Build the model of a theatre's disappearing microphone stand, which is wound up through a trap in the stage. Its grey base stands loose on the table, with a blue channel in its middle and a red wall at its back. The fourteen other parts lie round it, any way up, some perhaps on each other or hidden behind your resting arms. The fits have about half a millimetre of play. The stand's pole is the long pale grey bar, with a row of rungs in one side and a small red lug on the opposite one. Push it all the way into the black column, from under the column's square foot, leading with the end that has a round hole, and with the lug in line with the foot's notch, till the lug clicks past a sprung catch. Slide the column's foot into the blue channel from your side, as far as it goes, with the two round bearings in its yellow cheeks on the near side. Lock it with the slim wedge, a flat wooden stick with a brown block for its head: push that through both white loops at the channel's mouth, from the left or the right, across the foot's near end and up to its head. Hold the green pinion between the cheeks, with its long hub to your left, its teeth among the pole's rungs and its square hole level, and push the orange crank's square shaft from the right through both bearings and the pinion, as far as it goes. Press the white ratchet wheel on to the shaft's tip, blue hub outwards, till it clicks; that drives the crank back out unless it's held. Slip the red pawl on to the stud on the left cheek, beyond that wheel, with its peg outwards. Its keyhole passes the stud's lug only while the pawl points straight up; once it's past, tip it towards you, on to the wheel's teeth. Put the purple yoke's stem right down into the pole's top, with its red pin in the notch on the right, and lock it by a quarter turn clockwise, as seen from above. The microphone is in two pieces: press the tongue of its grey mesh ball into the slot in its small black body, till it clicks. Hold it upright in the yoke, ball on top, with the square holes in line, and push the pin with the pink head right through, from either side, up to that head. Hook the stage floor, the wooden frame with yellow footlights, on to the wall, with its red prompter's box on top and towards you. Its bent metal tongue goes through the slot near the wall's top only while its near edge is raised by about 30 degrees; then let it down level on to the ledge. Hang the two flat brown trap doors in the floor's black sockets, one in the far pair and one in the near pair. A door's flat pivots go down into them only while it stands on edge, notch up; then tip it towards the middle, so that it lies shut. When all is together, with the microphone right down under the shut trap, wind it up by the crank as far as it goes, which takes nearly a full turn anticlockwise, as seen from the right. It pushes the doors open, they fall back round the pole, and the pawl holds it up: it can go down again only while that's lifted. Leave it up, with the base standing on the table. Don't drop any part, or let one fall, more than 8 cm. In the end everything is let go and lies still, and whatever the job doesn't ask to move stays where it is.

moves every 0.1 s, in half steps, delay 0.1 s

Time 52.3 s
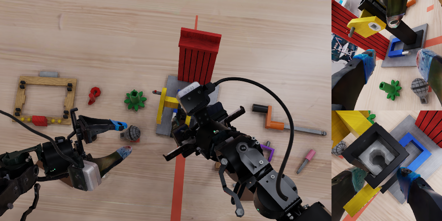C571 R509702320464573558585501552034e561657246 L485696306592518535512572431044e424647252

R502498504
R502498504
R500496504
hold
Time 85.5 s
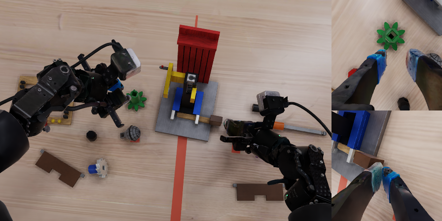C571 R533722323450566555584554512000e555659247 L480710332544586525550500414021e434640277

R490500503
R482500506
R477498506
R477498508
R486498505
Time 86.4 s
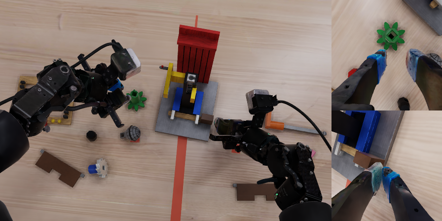C571 R527722323449566555584554512000e553659248 L480710332544586525550500414021e434640277

R496498504
R496496504
R500496504
R504496504
R504496504
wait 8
R510492499500502498500 L498498502
R520486498500504496500 L496500502
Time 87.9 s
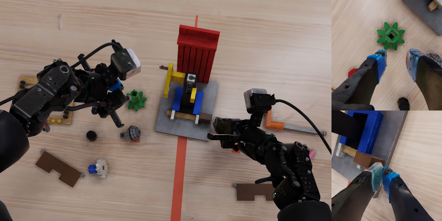C571 R527720324449566556584553514000e553659246 L480710332544586525550500414021e434640277

R542470498500514482500 L496500504500502500518
R559462492499522468500 L494500503498502500518
R566460493506528459500 L498498504500500500510
R568470495507530453500
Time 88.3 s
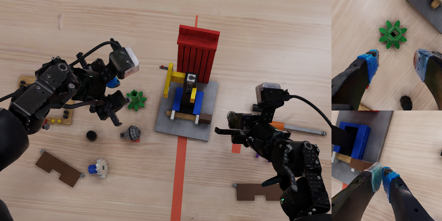C571 R538713325471573562594535502000e556660240 L479710333543587525550500413038e434640278

R565498491503530453540
R564514495503530455540
R545526491501522468540
R525530489500514480530
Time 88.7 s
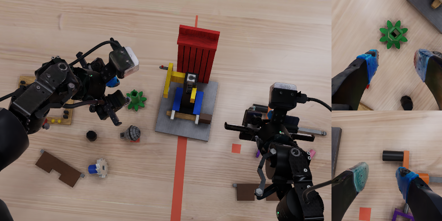C571 R551712325507573568598507483044e555660237 L479710333543587525550500413038e434640278

R515524490499508488517 Le501508494
R503514492498504496506 Le501508494
R501508494
R501506494 L500502496
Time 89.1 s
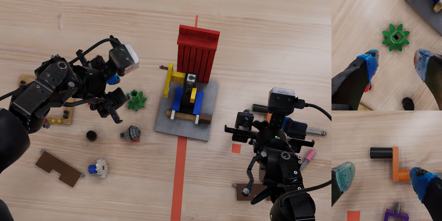C571 R552715324512573567598502480061e553661237 L480709334544586526550500414038e434641278

R501506494
R502506496
R502504496
R502504496
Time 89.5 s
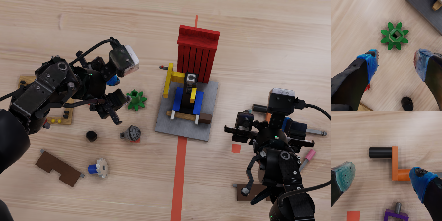C571 R552715324512573567598502480061e553661237 L479709333544586525550500414038e434641277

R500502498
hold
R501518510500500500495 L510518501500502502494
R502532520502500500495 L517534504500502502494
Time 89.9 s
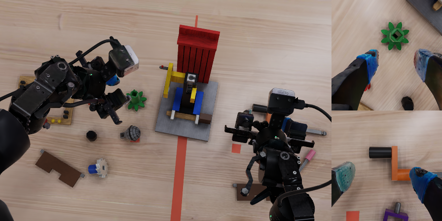C571 R553717324513573567598501479059e553661238 L480710333543587525550501413037e436641278

R501532526 L521538504
R500522522 L512530503
R500516520 L508524503
R500512518 L506520503
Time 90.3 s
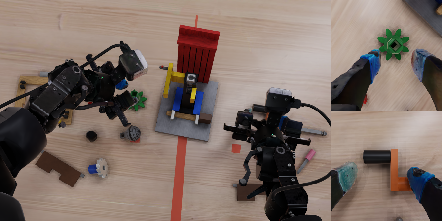C571 R554722328514572567598501479056e551661243 L483716334543587525549501413033e441644279

R500510516 L506516503
R499510512 L505514506
R499510512 L505514506
R497510512 L505514506
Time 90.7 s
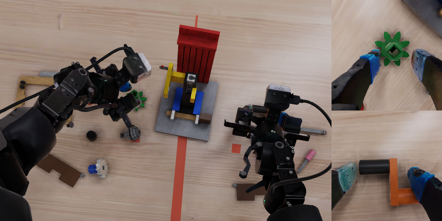C571 R554724330514572568598501479056e550660247 L484720334543587524549500413033e445645280

R497510512 L505512506
R497506506500500502460 L502504504500500502467
R498502502500500502460 L500500504500500502467
R498500502502500502460 L498498504502498500481
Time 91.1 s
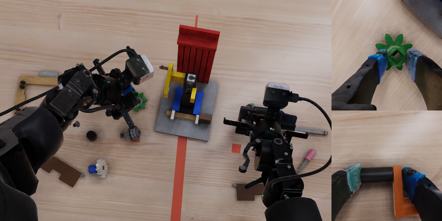C571 R554725332514572568598501479040e549660249 L485721334543587524549500413017e447645281

R496500502500498502460 L500498504502500500483
R496500500500498502460 L498498502500500500483
R496500500500500502460 L498500502500498500483
hold
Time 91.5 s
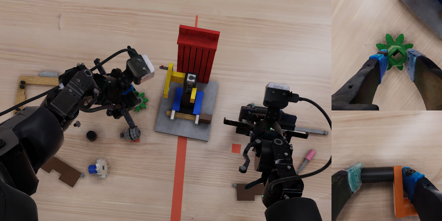C571 R554725332514572568598501479040e549660249 L486721335543587524549500413018e446645281

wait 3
R498492500 L498490502
R498482500 L500480500
R504462496498498502490 L501460490502502500490
R511444491 L502446480502504498490
R520430484498500502490 L502448458502508498490
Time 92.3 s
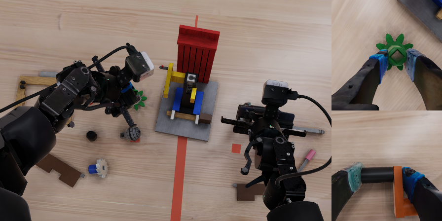C571 R552720331510574567598504481040e552660245 L485714333543587525549501413018e440644279

R518426478495500507490 L500458440500510498490
R522434478494502505490 L500468440498510498490
R522434478494502505490 L500478438500508498490
R521436472493500507490 L499484430502508498490
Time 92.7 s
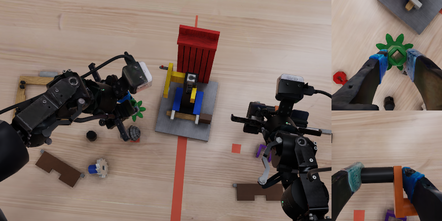C571 R553708325503579561598510483040e558659239 L485707323544587523544501410018e430641273

R527432471493500509490 L498488420500512500490
R520456484 L499494448498508500490e479500470
R519460486498502502490 L499504448498508500490e485504469
R518456476494502505490 L500508438500508500490
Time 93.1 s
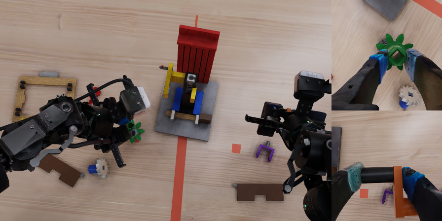C571 R555699320496582557597516484040e563657235 L484706311545587520539501408018e424640267

R526444475494502505490 L500510422500510498490
R521462488 L501506450500508498490
R515476492498504500490 L498516456498506500490
R511484489 L500522458500506500490
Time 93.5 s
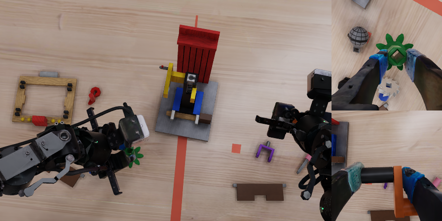C571 R557692317492584554597519484040e566655233 L484708300547587518535501406018e421639262

R515480492498504500490 L499526452498506498490
R514482495 L500522458498506498490
R514488499 L497520472
R512494501 L500518482e504514483
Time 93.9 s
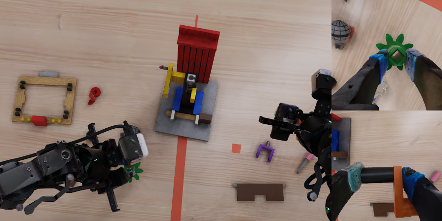C571 R557690316492585553597520483040e567655233 L484713293548586516532500405018e420640259

R510498499 L501518488e504516483
R510498499 L503516490
R510498501 L501514490500502500490
R510496501 L501508494
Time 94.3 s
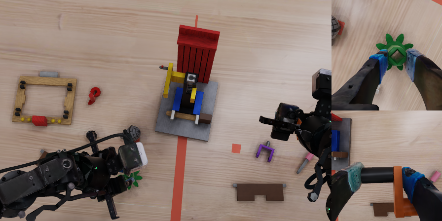C571 R558689315492585553596520483040e567655233 L483716291547587516531500405018e421642257

R508498501 L502510496
R506498499 L504514498
L504510498
L504504496
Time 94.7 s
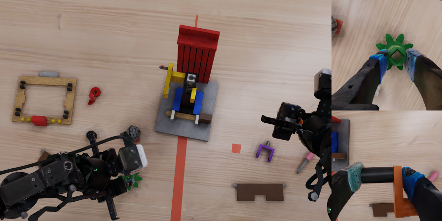C571 R559689315493585553596519482040e567655233 L483718291547587516531501405018e422643257

L502502496
L504500498
L502500498
hold
